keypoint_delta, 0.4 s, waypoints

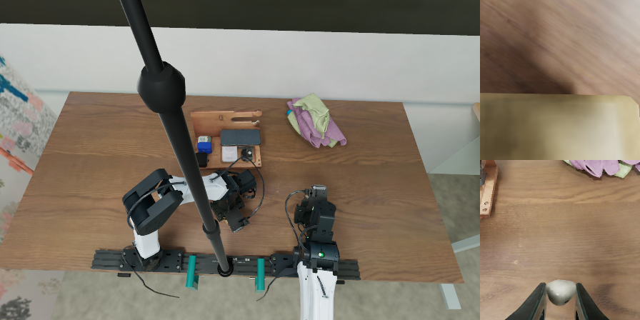R 237 852 335, 7 55 83, 100 0 -9, 18. L -30 974 337, 1 100 2, -86 2 -52, 58. Camera 1001, 1 87 49, 100 -1 0

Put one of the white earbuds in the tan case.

R500500500504500500495500500 L498505496501499501493503493
